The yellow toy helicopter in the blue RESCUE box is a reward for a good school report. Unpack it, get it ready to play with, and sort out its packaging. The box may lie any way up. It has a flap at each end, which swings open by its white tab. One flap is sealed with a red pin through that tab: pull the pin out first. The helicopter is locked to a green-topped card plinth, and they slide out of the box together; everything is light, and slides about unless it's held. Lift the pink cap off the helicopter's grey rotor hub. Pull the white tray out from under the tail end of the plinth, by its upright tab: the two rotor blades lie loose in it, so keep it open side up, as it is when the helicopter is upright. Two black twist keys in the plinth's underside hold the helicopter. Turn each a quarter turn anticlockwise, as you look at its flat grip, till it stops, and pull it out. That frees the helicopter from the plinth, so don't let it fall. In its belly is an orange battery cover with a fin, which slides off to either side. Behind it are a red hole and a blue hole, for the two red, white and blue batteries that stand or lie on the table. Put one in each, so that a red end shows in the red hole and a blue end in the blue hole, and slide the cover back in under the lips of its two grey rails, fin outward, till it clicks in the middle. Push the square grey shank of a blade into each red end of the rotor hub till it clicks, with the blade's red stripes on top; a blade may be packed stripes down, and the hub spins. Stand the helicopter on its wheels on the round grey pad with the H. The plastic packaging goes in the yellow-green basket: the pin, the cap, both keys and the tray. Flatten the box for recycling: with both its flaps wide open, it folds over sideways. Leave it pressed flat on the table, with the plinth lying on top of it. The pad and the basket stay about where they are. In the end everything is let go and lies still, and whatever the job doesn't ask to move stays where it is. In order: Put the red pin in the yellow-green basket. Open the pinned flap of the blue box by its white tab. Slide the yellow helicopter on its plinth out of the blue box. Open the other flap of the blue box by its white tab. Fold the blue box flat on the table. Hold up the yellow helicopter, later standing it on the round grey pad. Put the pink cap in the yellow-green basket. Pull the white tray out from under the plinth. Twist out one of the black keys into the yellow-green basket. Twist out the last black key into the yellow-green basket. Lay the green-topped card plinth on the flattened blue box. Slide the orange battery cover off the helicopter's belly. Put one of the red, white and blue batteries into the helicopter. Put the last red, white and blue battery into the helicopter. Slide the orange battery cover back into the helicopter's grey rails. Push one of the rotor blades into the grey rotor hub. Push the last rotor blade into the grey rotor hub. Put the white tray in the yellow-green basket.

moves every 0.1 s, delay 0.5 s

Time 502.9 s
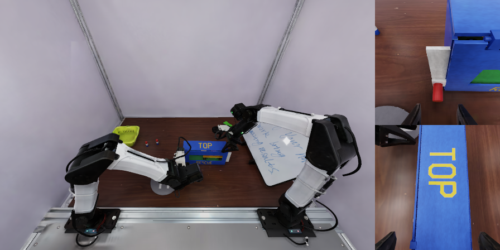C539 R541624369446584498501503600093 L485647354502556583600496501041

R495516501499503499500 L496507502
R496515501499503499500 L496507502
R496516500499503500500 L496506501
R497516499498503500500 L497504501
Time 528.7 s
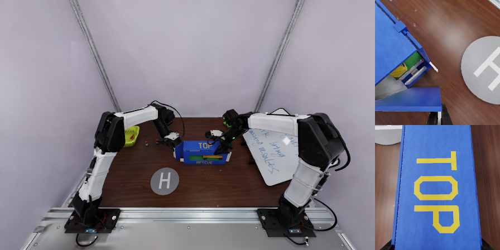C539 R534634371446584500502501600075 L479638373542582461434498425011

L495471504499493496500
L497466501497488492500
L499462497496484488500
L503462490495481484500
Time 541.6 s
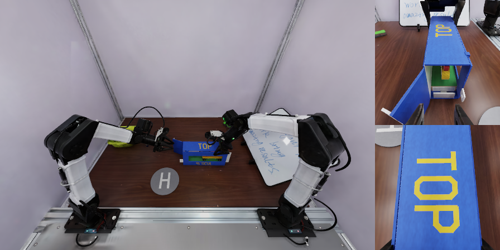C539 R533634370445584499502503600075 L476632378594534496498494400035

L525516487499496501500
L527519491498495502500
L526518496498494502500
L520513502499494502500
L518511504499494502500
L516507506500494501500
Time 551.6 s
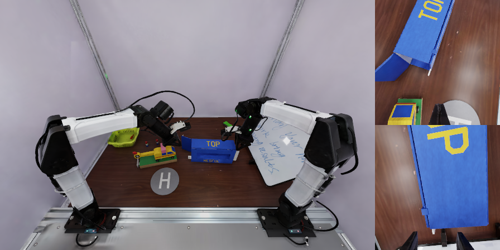C539 R562624366484599494521509597043 L488616364559581508528489405000

R511495503499541494500 L548495521508489495500
R511495503499543494500 L545496521507489495500
R511496503499545494500 L548495522507489494500
R510496503500540494500 L543496518507491494500
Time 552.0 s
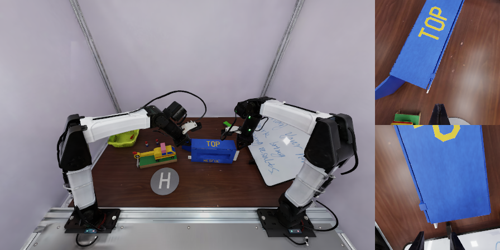C539 R563624366489599494537510592030 L500616366556582514535492406000

R511496503499543494500 L536501515506492495500
R510496503499545494500 L530502515506492496500
R511496503499545494500 L528502516506492495500
R510495503500540494500 L526501515506493495500
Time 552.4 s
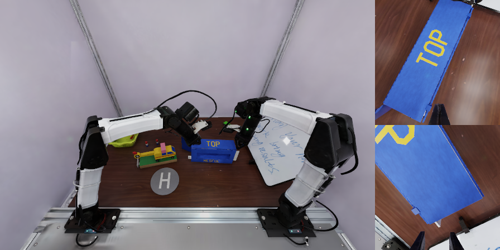C539 R564624366488599492567514573029 L512617368556580519539494408000

R510496503500537494500 L520502513506494495500
R510496503500534494500 L518500513507494495500
R510496503500533494500 L516500513507495494500
R510495503500532494500 L516502513507495494500
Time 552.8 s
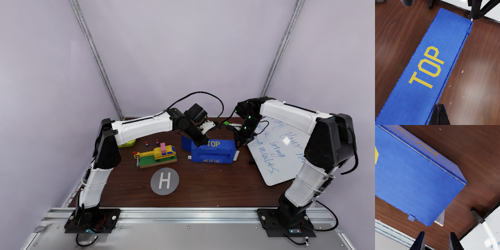C539 R564624366487599492589515543029 L520619369557580520541494409000

R510496503501532494500 L516505512507495494500
R510496504501526494500 L516503512507495494500
R510496504500537494500 L516498513507495494500
R510496504499548494500 L516494513508495494500
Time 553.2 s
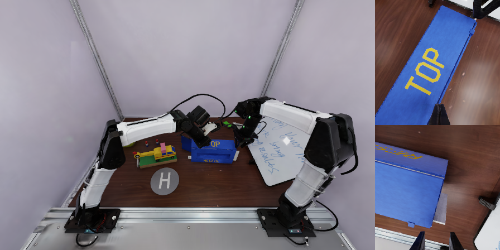C539 R564624366486599492598515511029 L522621369556580520542493410000

R510496504497560494500 L516493512508495494500
R510496504497566494500 L516493512508495494500
R510496504496569494500 L516493512507495494500
R510496504496571494500 L515494511506496494500
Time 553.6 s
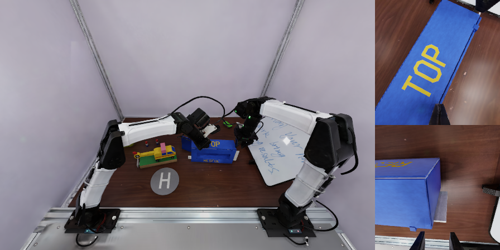C539 R564624366485599492598514488029 L522624369555581520543493410000

R510496504496572494500 L512496510505497495500
R509496504496572494500 L509496509504498496500
R510496504498554494500 L506495506503499497500
R510496504500536495500 L504495503
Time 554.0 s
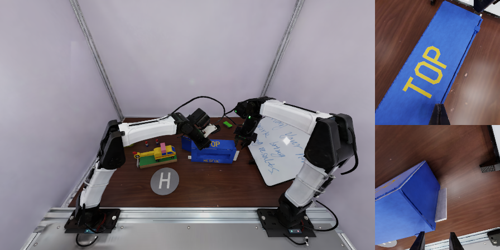C539 R564624366484598493584510446029 L522624369555580522543494410000

R510496504502520495500 L502497501
R510496504503511495500 L501498500
R509496504504507495500
R510496504504505495500
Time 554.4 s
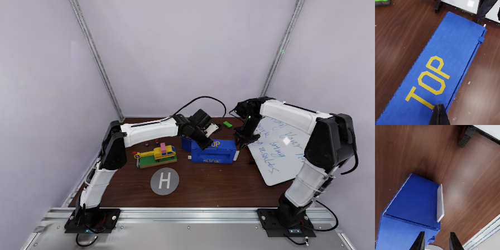C539 R564624366483598495530501405029 L525624372557577527546497411000

R509496503504503495500
R508496503503502496500
R505498502502500497500
R503500502
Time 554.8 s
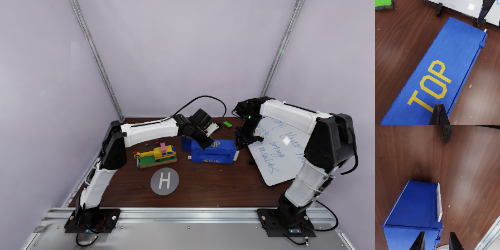C539 R564624366483598496510498401029 L525623372558576528547497412000

hold
hold
hold
hold
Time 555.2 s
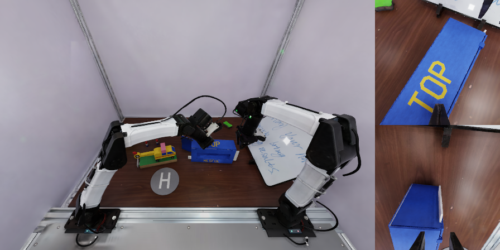C539 R566623366485599499506500400029 L526623372558576529547498412000

hold
hold
hold
R501507496499506500500 L495502500501499498500
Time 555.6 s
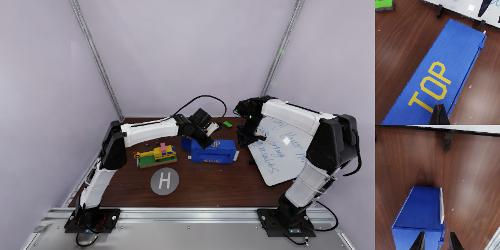C539 R566623367487599500506501400029 L526623372558576529547498412000

R502512493499512500500 L491504501501498497500
R502517492499513500500 L487505502502497495500
R502520492499513500500 L485495504504495492500
R500519496501509501500 L483492505505495491500
R498520499502506501500 L483493506504494491500
R497521499502504501500 L483495508504493491500
R497521500501503501500 L481496510504492492500
R498515500501503500500 L483496510503493494500
R499509500 L485497509502494496500
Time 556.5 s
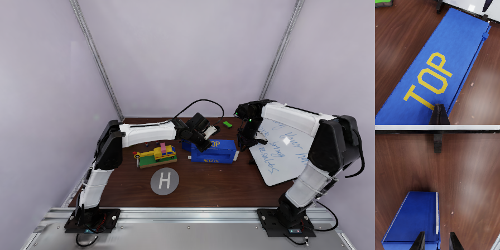C539 R567626365488599499498499400029 L524627371559575529547498412000

R499506499 L488497509501495498500
R500506497 L489497507500495499500
R500506496499502500472 L489497507500495499500
R501506496499502500472 L489497507500495499500
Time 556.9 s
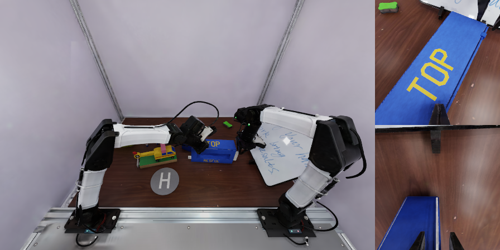C539 R567632365488599501495500400029 L521627371565568533548497412000

R501505496499502500485 L490497506500496499500
R501504497 L493497504
R501504497 L497497501
R501503498 L500497499
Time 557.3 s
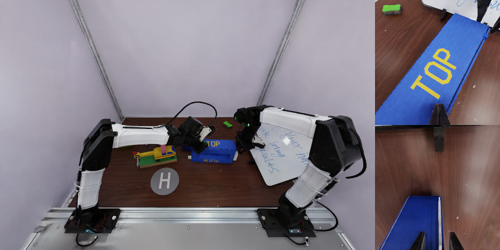C539 R566633365487599502494501400022 L520627371566567535549497413000

R501503498 L501497498
R501503498 L502498498
R498503498 L502500498
R495503499 L502503498
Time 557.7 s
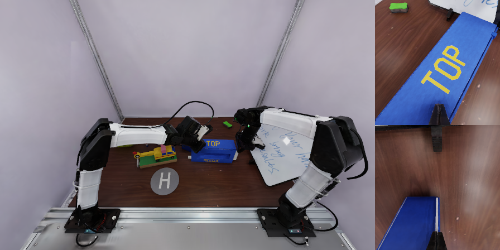C539 R566633365487599503493502400003 L517627373564567537553496415000

R492503499 L501506499
R490503499 L501509499
R490503499 L502511499
R491503500499499500499 L502514498
R493503500499496500499 L502514498
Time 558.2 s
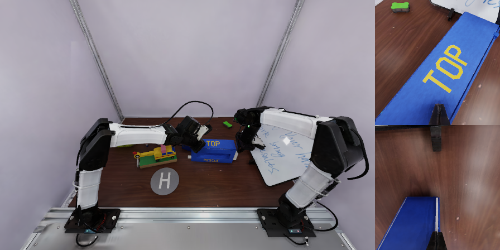C539 R566633365487599503492502400003 L517627373564567538553496416000

R495503501498493501499 L501513498
R498503502498488501499 L500514498498501503500
R501503503499483500499 L500514498498501503500
R505503504499476500499 L500514498498501503500
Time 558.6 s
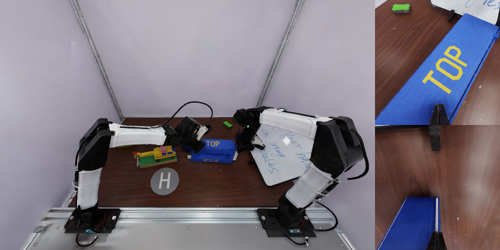C539 R566633365488599503492502400002 L517627374565565539554497416000

R507503505499470500499 L500514498498501503500
R509502507498466500499 L500514498498501503500
R509502508498464500499 L500513498498501503500
R509502510498463500499 L500513498498501503500
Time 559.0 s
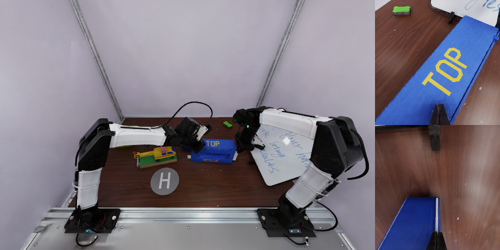C539 R566633364488599503492502400003 L517627374566564539554497416000

R509502509498463500499 L499513499498501503500
R509502510499462500499 L499512499499501503500
R508503511499462500499 L499512499498501503500
R507503513499462500499 L500512498498501503500
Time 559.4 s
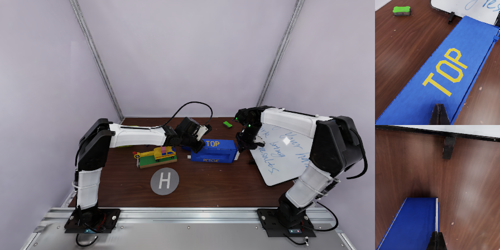C539 R569633366488599501511502401002 L517627374566564539554497416000

R506502514499462500499 L499512498498501503500
R506503515499462500499 L498512497498501503500
R505503516499462500499 L497512497498501503500
R504503516499462500499 L497512496498501503500
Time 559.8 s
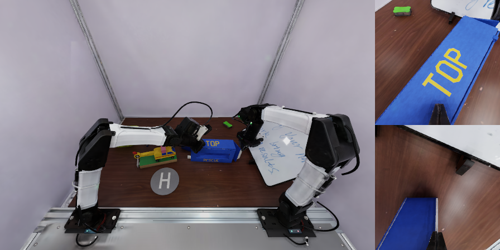C539 R573633368489599498538502407002 L517627374566564540554497416000

R502503517499462500499 L497512496498501503500
R501503517499462500499 L497512496498501503500
R499503517499463500499 L496512497498500503500
R498503513500469501499 L496512496498500503500
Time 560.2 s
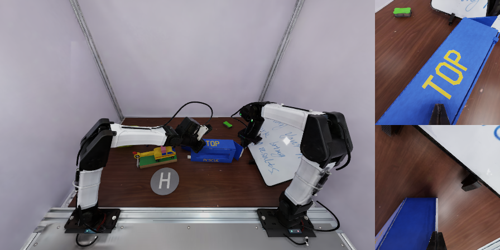C539 R576633372490599494561501421002 L518627374566564540554497416000

R496503512500472501499 L496512496498501503500
R495503511500474501499 L496512496498501503500
R495503511499475501499 L496512497498500504500
R494503512499475501499 L496512497498500504500
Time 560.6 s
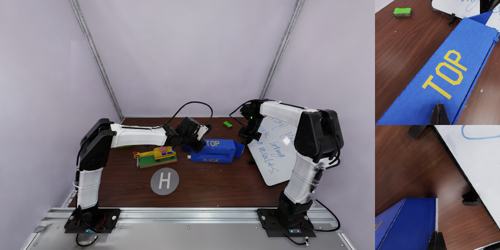C539 R578633376493599491581501441002 L518627375566563540554497416000

R494503512499475501499 L496511497498500503500
R494503510499478501499 L496511497498500503500
R493503507499483501499 L496512497498500504500
R493504504499487501499 L496512497498500504500
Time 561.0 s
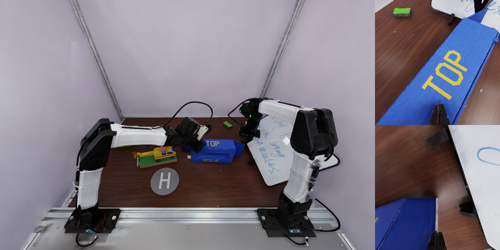C539 R579633379495599491591501458002 L518627375566563540554496416000

R493504503498490501499 L496512497498500504500
R493504502498491501499 L496511497498500504500
R493504502498492501499 L496511497498500504500
R494504501498493501499 L496511497498500504500
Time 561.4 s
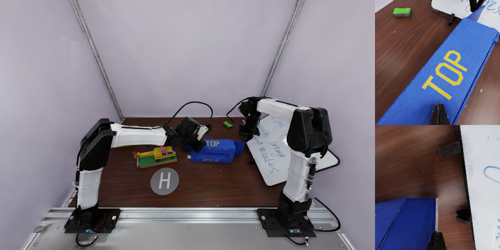C539 R579633382496599490596501471002 L518627375566563540554496416000

R493504500498494501499 L496512497498500504500
R493504500498495501499 L496512497498500504500
R494503499498496501499 L496512497498500504500
R494504499498497501499 L496511497498500504500
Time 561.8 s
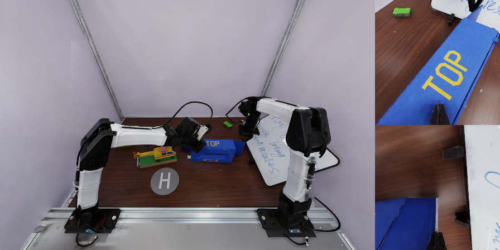C539 R579633383497599490597501476002 L518627375567563539554496416000

R494503499499497501499 L496511497498500504500
R494504499499497501499 L496512497498500504500
R495504499499497501499 L496512497498500504500
R495504499499497501499 L496512497498500504500
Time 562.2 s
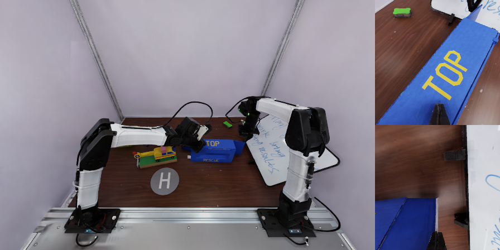C539 R579633383497599490598501479002 L518627375567563540554496416000

R495504499499497501499 L496511496498500504500
R495504499499497501521 L496512496498500504500
R495504499499497501521 L496511497498500504500
R495503499499498501517 L496512496498500504500
R500498500 L496511497498500504500
R503495499 L496512497498500504500
R503495499 L496512497498500504500
R502482502504501500500 L496511497498500504500
R502468504508501500500 L496511496498500504500
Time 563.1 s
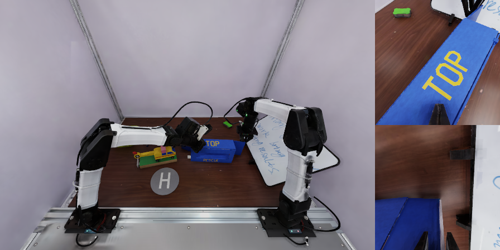C539 R577635383498599488598500482022 L518627375567563540554496416000

R502456506516501498500 L496511496498500504500
R502444507523501497500 L495512497498500504500
R503451508522501497500 L495512497498500504500
R503466508516502497500 L495512497498500504500
R505486508509503497500 L496512496498500504500
R506498509505504496500 L496511496498500504500
R505499509504504497500 L496512496498500504500
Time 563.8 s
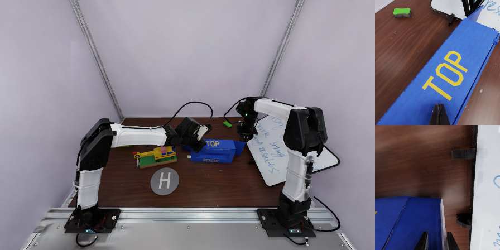C539 R577634383498599489599501483022 L518627375567563539554496416000

R505498509504504497500 L495512497498500504500
R504497508504503497500 L495512496498500504500
R503497507503502498500 L495512496498500504500
R501498505 L495512496498500504500
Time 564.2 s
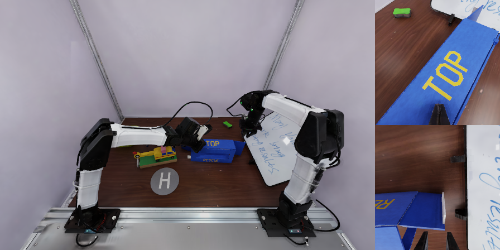C539 R576622382497600503599504485022 L518627375567563540554496416000

R500498503 L495512496498500504500
R499498502 L495511496498500504500
R499498502 L496511497498500504500
R499498501 L496511497498500504500
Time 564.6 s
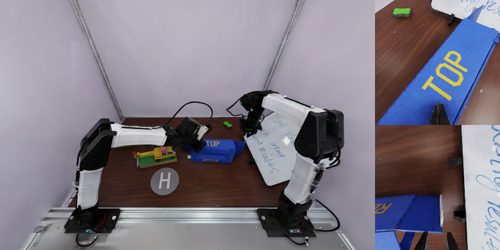C539 R577622383499600505599502483022 L518627375567563540554496416000

R499498501 L496510497498500503500
L496510497499500503500
L496510497499500503500
L496511497498500503500
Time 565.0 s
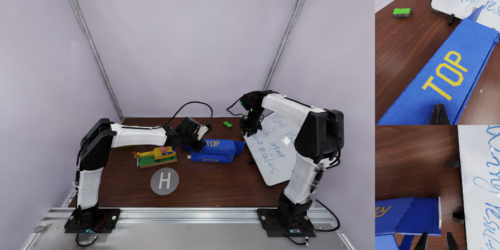C539 R578622384500600507598501482022 L518627375567563540554496416000

L496511496498500504500
L496511496498500504500
R494499500503493504511 L496513497498500504500
R488496500507486508511 L496514498498500503500
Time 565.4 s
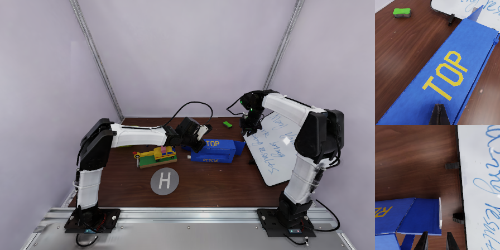C539 R578621385500600508598501482022 L518627375567563540554496416000

R483494500510480511517 L496514500499500503500
R480490499513476514511 L496516502498500503500
R478485500515475515518 L496516505498500504500
R476483502516474516511 L496517507498500504500
R476486502516473516517 L497516509498501505500
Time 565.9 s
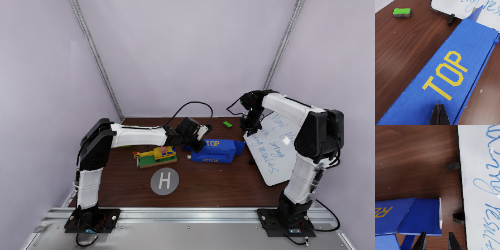C539 R578621385500600508599502484029 L518627375567563540554496416000

R476488502516473516511 L497517510497502505500
R476488501516473516518 L497518513497502505500
R475486501516473517511 L497519514496503505500
R474485501517472517507 L497521516496503505500
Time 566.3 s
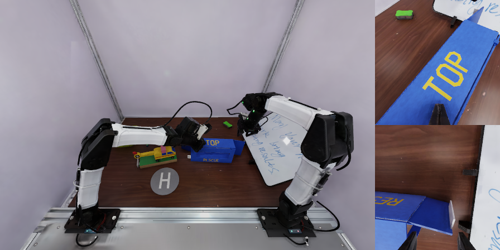C539 R574621384489599514599511500047 L518627376567562541554496416000

R473485500517472517500 L497523518495503505500
R472485499517472517500 L497526518495503506500
R472485498517472518500 L497529517495504506500
R472484497518472518500 L500521518497504503500
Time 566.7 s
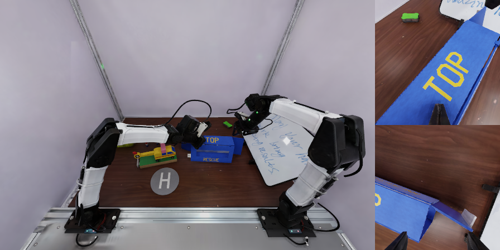C539 R567619384471594520594523526071 L519628383567561543556498417000

R472484495518472518500 L509494526504504495500
R472484493518471518500 L516471533509503489500
R471484493518471518500 L516467538511501487500
R472486492517471519500 L516472535511501488500
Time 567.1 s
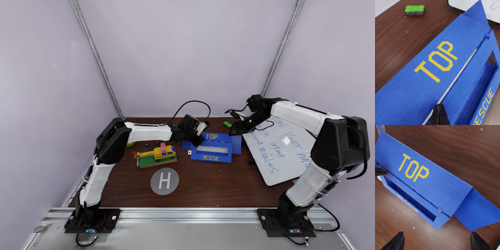C539 R561618385455587521582530549074 L517638390562567540556497417000

R473490491516472519500 L517475532511501488500
R473495490515471518500 L516475529512501488500
R474498488514472518500 L515479526511500489500
R475497487514471518500 L513484523510500491500
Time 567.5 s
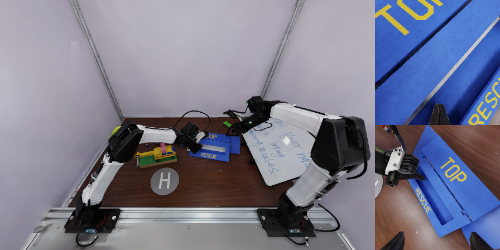C539 R555617384439577519563532570074 L515655391557576531554494416000

R475494486515471519500 L510490522509500492500
R476493485515471519500 L508493519507500494500
R476489485515472520500 L506497516506500495500
R476486483515472520500 L504500513505499497500
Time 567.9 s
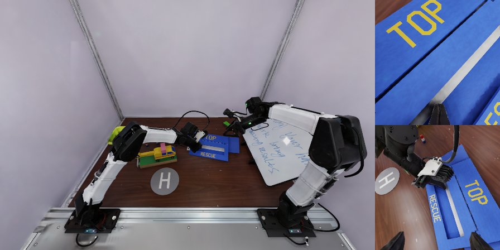C539 R549615384426566513541529587074 L516657396559574533554494416000

R478485482515473520500 L502504512505499498500
R480486481514474520500 L501504510504499498500
R481487480513474520500 L500503508503499499500
R486487482509481517500 L499504507
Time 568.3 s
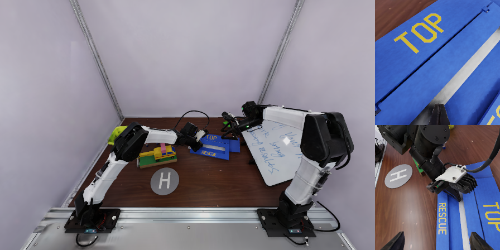C539 R544617382418557501517522596074 L518657399563569535553495415000

R491487485505488514500 L497504506
R496487486501494510500 L493491502
R497486490500496509500 L488479498
R497487491499497508500 L488480498
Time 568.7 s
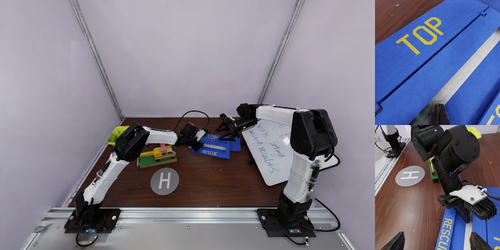C539 R538617381413548488491509599074 L520657400565566537552495415000

R497487492498498508500 L486469496
R497489494498499507500 L486461497
R498491496498499505500 L486455496
R499494497499500503500 L490455499503499499500
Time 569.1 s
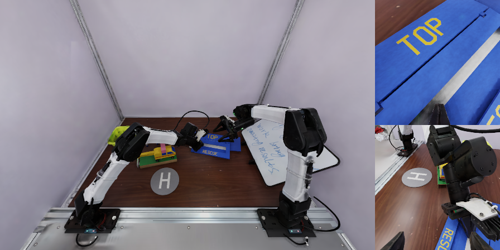C539 R536617379412543481479501598074 L520657401566566537552495415000

R499497498 L493451503505499497500
L496447506507499495500
L497443506507499494500
L499441507508499494500
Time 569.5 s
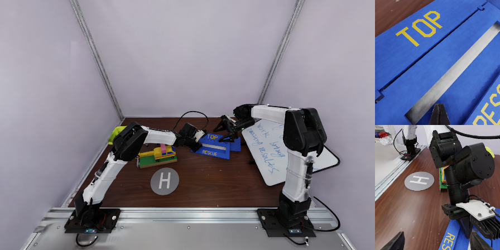C539 R536615377410539479477500597074 L517657398564568535553495415000

L501438509509500493500
L503435510510500491500
L504433511511500491500
L505431511512500490500
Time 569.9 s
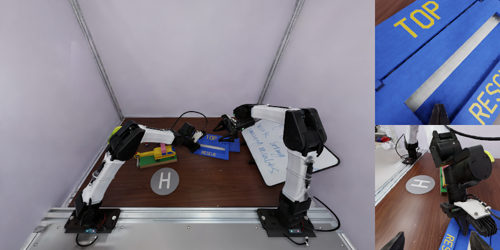C539 R535614377409536478477501597074 L513657395561573532553493415000

L508431513512500489500
L509432514513500488500
L511433516513499488500
L511433516513499488500
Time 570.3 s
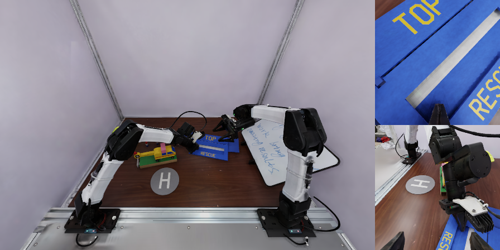C539 R535614377409536478477501597074 L511657393558576530553493416000

L511433516513499488500
L512433516513500488500
L511435516513500488500
L511443514512500489500
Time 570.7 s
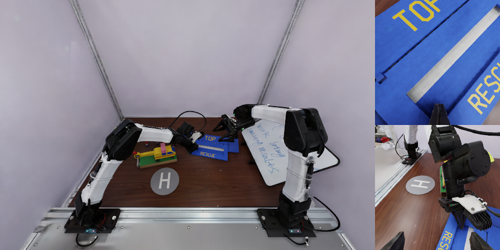C539 R535614377409536478477501597074 L509657392557577529553493416000

L510455512510500491500
L508472509506500494500
L506488505503500497500
L503500502
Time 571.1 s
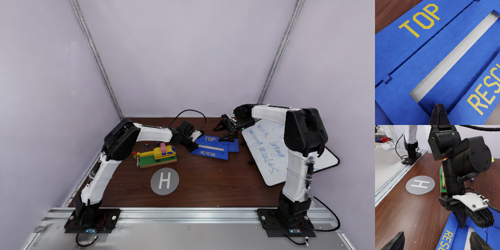C539 R535614377409536478477501597074 L510653393558575531553494416000

L500505500
L499507499
L499507499
L499506499
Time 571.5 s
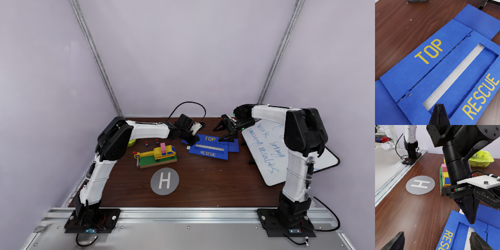C539 R535614377409536478477501597074 L512639396564567538553497415000

L499506499
L499506499
L499506499
L499506499
